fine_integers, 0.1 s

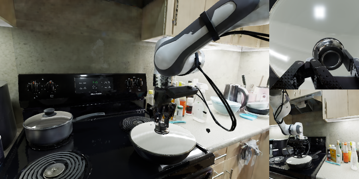R 590 136 161, -3 -1 -100, -17 99 -1, 46. Camera 165 474 422, 88 -43 -20, -43 -90 3
59003,13575,16148,2587,-31039,182,4640

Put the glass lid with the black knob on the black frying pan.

58994,13575,16194,2587,-31040,182,8634
